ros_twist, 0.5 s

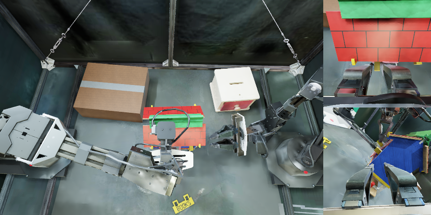R 33 -154 122, -30 95 4, 71 20 68, 19. L -17 14 151, 51 6 -86, 7 -100 -3, 12. Camera -154 8 792, 42 3 -91, 3 -100 -1

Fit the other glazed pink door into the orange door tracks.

right_twist: {linear: {x: 0.000, y: 0.000, z: 0.000}, angular: {x: 0.00, y: 0.00, z: 0.00}}
right_gripper: {position: 0.018}
left_twist: {linear: {x: 0.004, y: -0.003, z: -0.001}, angular: {x: 0.00, y: -0.13, z: 0.00}}
left_gripper: {position: 0.000}
